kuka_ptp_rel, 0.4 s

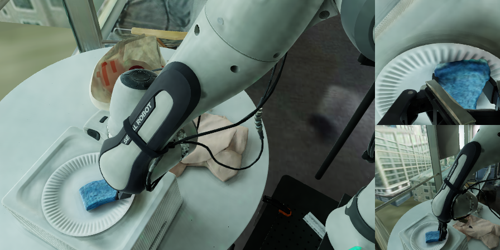R joints 21 24 5 -132 32 169 -64, 520 249 176, 15 25 -95, -85 52 0, 56. Camera 168 431 876, 36 -49 -79, -80 -59 0

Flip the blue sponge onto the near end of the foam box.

PTP_REL {A1 12.88, A2 -5.40, A3 -10.58, A4 -3.98, A5 -7.41, A6 -3.26, A7 23.93}
GRIP(15.7)
